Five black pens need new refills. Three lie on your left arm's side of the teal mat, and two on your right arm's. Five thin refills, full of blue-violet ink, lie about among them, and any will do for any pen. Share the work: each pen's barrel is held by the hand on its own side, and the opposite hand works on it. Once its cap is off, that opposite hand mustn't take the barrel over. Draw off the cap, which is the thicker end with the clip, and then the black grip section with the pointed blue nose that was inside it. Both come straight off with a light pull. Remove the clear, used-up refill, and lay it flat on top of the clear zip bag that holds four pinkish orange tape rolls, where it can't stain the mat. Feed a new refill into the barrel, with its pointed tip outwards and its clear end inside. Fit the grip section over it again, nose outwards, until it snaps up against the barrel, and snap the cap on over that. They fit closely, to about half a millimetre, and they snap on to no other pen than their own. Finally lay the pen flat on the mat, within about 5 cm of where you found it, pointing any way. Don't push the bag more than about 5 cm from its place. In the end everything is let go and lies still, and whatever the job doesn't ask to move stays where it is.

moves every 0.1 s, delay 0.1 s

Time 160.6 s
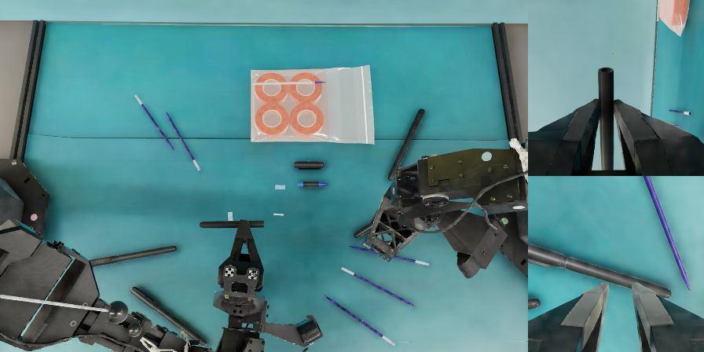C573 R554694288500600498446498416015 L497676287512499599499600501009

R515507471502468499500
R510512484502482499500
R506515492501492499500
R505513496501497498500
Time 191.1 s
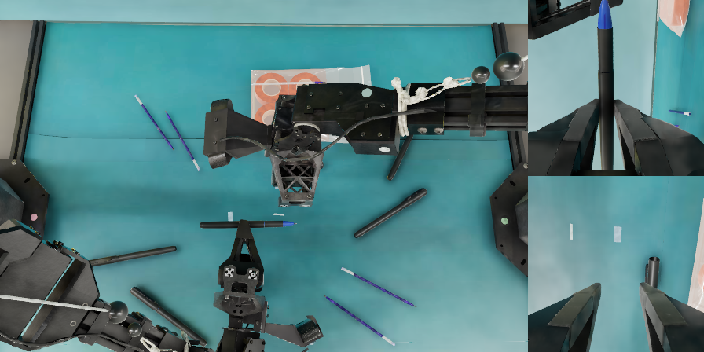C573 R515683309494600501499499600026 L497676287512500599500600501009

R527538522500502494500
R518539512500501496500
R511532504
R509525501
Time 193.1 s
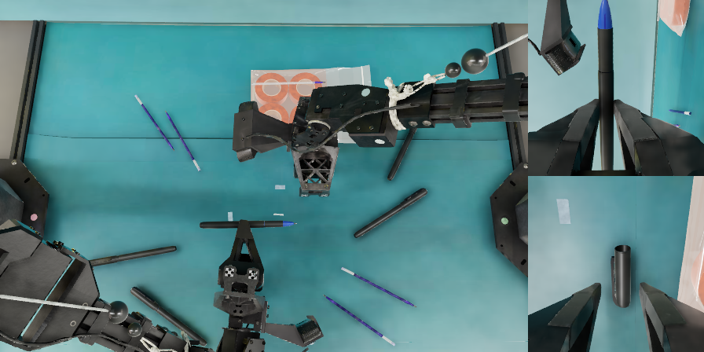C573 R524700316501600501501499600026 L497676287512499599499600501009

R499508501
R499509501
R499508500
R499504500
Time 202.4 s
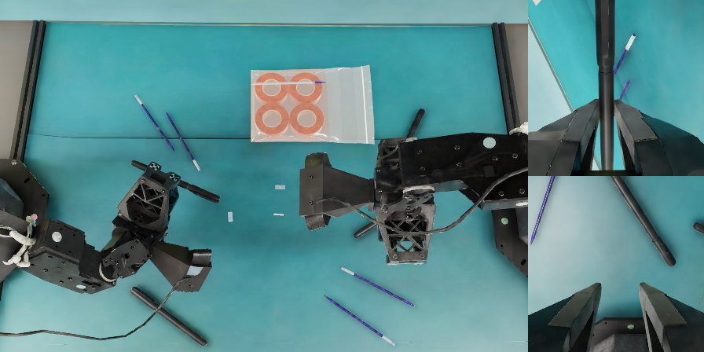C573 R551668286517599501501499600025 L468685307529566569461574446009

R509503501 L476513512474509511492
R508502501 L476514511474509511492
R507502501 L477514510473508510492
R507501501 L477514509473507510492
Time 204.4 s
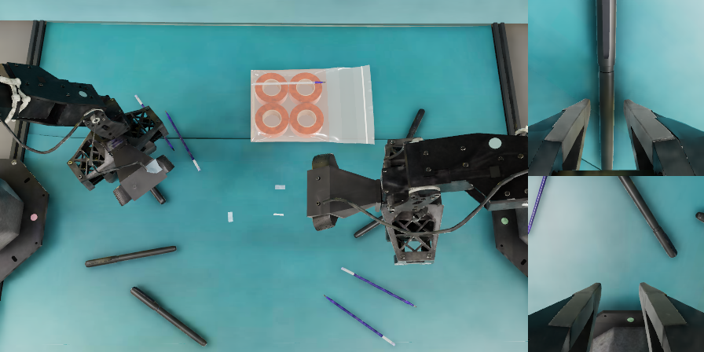C573 R553669286519598501500499600025 L450702316506599490424498435024

L499501499
L498501499
hold
hold
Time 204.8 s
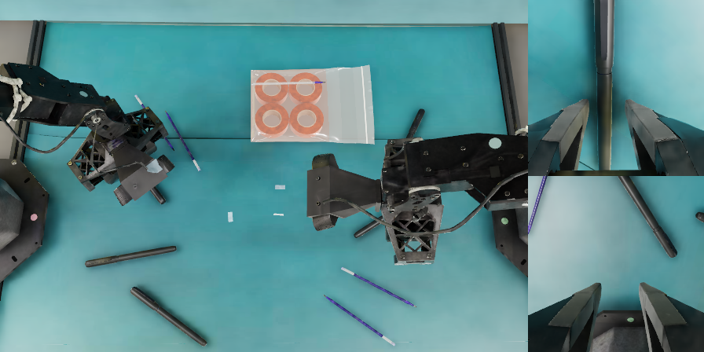C573 R553669286519598501500499600025 L450703316506599489424498435025

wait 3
L500488500
L500476499
L503473492501514498500
L506476486501528497500
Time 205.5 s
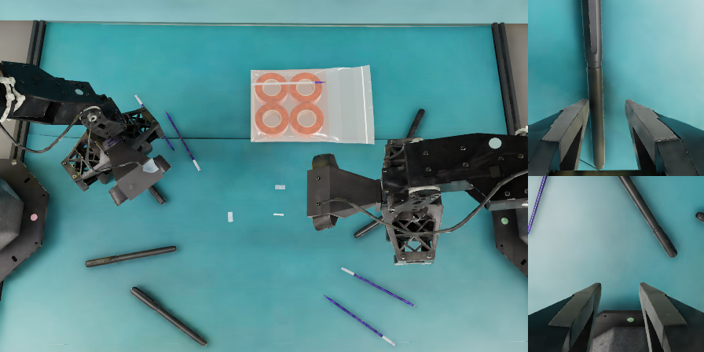C573 R553669286519598501500499600025 L448699315503599488423495437025

L507485477501540498500
L508490473501545498500
L509492472500547498500
L508494471500546498500
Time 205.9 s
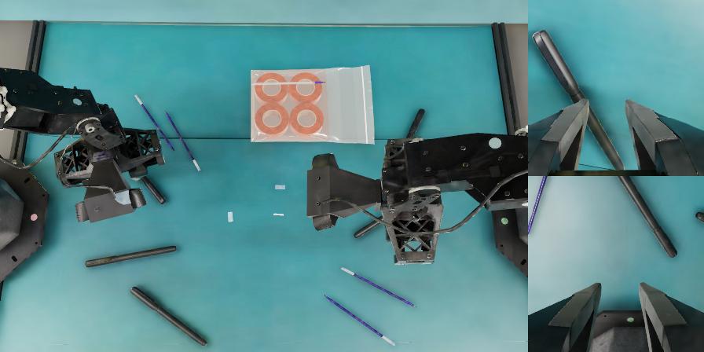C573 R553669286519598501501499600025 L448696307498599486402495479025

L507495471500546498500
L506496470500547499500
L506497470500547499500
L507497470500547499500
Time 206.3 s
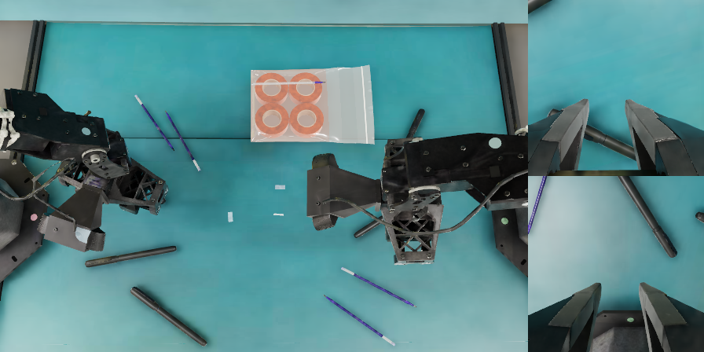C573 R553669286519598501501499600025 L449695297492599488407497536025

L506497470500547499500
L506497470500547499500
L506498471500546499500
L506498472500545499500
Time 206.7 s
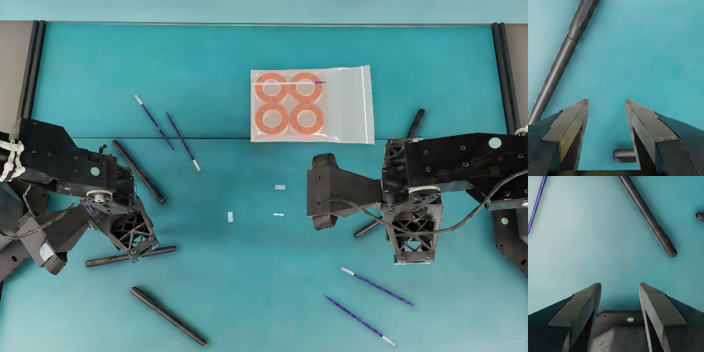C573 R553669286519598501501499600025 L449695287486599493442498581025

L506501477500536499500
L506503481500526499500
L505507488500514499500
L505510493501506499500
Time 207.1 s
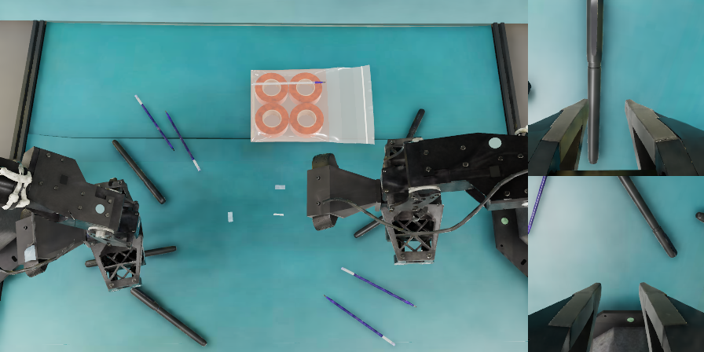C573 R553669286519598501501499600025 L449696280484599498478499598025

L504507497
L503503498
L502500498
L502499497
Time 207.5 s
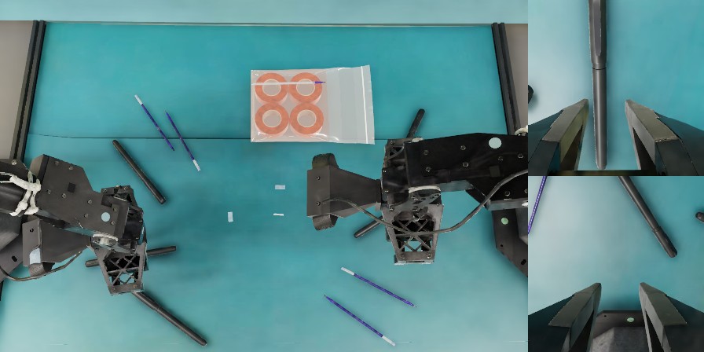C573 R553669286519598501501499600025 L450699279484599499481498598025

L502499498
L502499498
L501499498
L502498498
L502499499
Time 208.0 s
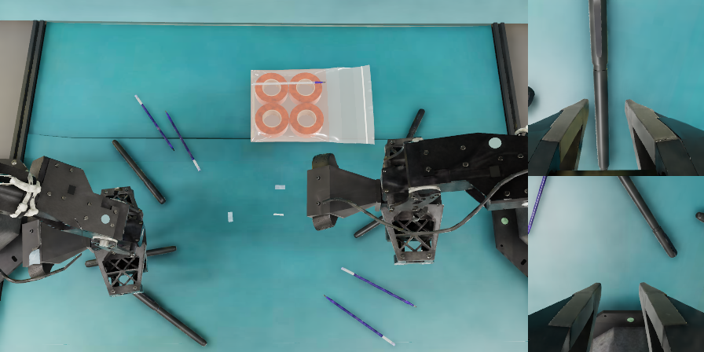C573 R553669286519598501501499600025 L450699279484599499482498598025

L502499500
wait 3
L501503499
L501506497
L502508496499499500500
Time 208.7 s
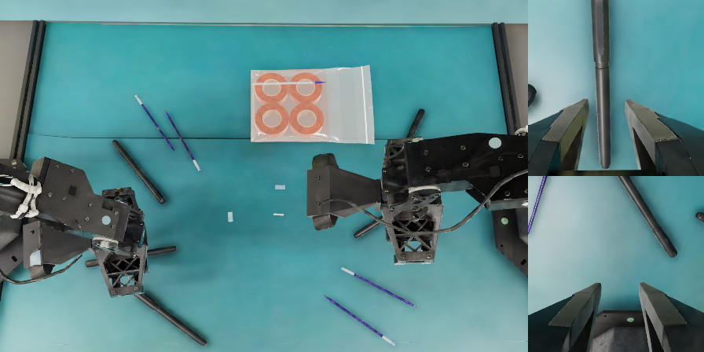C573 R553669286519598501501499600025 L450699279484599499482498598025

L501508497
L500509499
L498509500
L498506500
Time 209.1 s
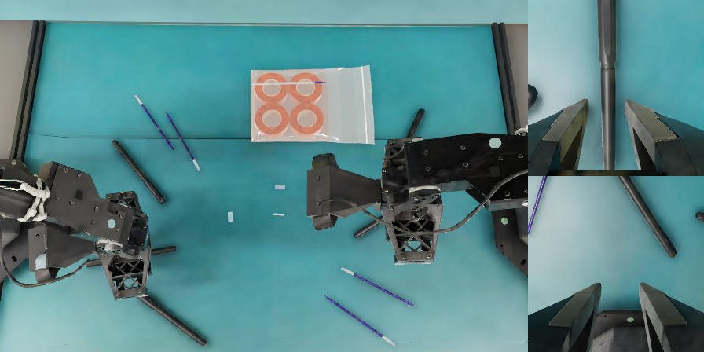C573 R553669286519598501501499600025 L451701278485599499482499598025

L497504500
L496503501
L495503501
L496502501
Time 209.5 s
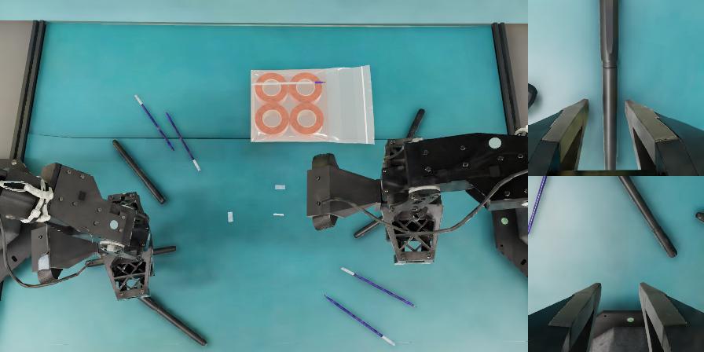C573 R553669286519598501501499600025 L451702278485599498481499598025

L497501500
hold
hold
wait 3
L500500500500500500475
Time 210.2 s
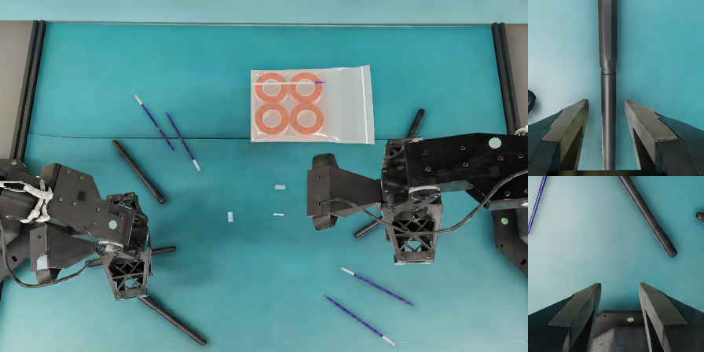C573 R553669286519598501501499600025 L451703278484599498481499598025

L500500500500500500475
L500500500500500500486
L499500500500500500492
L500500500500500500492
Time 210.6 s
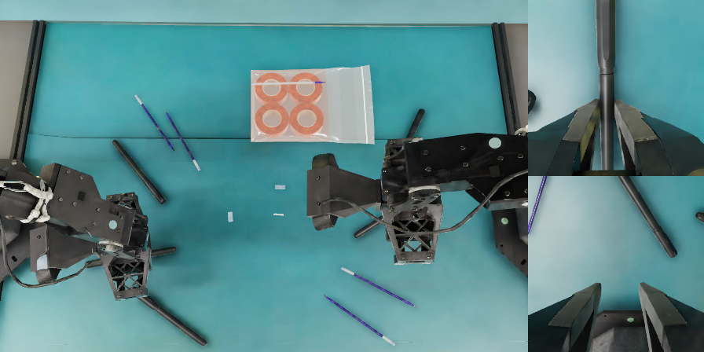C573 R553669286519598501501499600025 L451703278484599498481499598009

L500500500500500500492
L501486500
L500473500501499500492
L508460501509488501492
L517454502516477502492
L521459501522471501492
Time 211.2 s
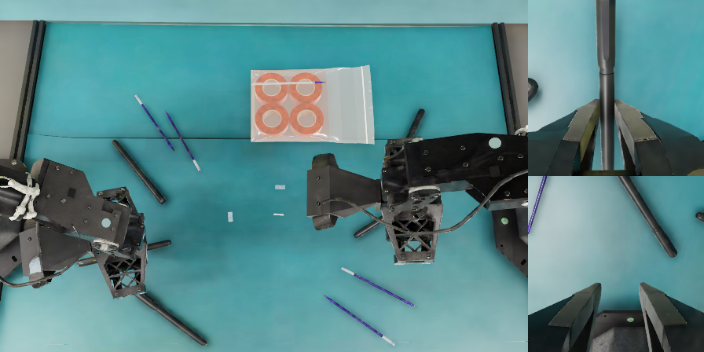C573 R553669286519598501501499600025 L450695279481598503471491595009

L523467502525469500492
L524476502527469497492
L523481502528470494492
L524484503529471490492
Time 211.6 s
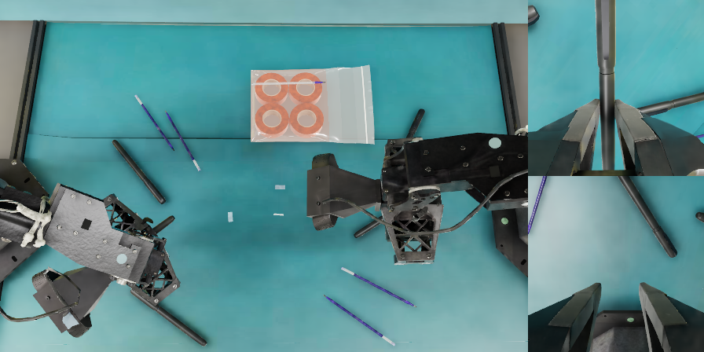C573 R553669286519598501501499600025 L457685280475594525437465569009

L524485502529472488492
L524486502528473484492
L524487502528474482492
L524487502527476478492
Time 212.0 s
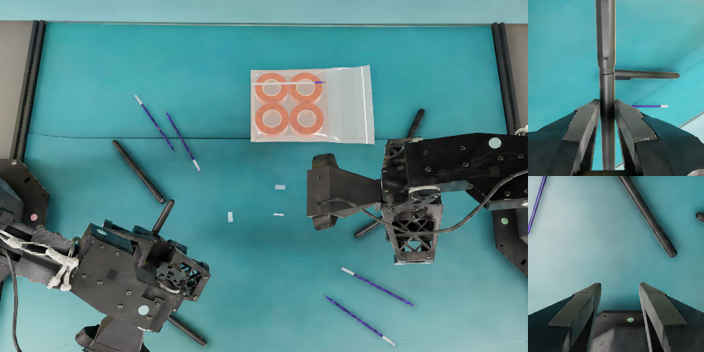C573 R553669286519598501501499600025 L463681282475584549413459526009

L525488501527477476492
L525488501526478473492
L525489502526479471492
L525489501525482469492
